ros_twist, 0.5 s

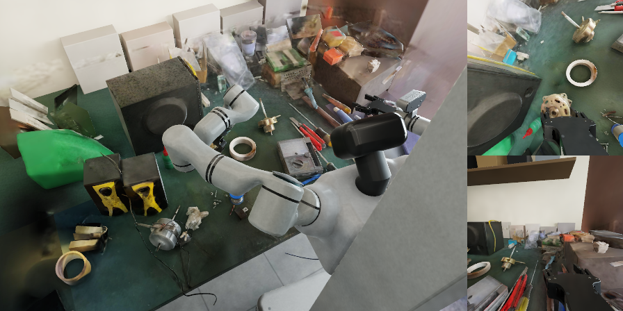R 426 -315 159, 92 29 -25, 30 -95 2, 64. L 443 258 118, 40 17 -90, -73 -54 -42, 61. Camera -313 430 1015, 59 -20 -78, -32 -95 0

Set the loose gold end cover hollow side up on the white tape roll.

right_twist: {linear: {x: 0.000, y: 0.000, z: 0.000}, angular: {x: 0.00, y: 0.00, z: 0.00}}
right_gripper: {position: 0.064}
left_twist: {linear: {x: 0.020, y: -0.026, z: 0.033}, angular: {x: -0.68, y: -0.07, z: -0.03}}
left_gripper: {position: 0.020}
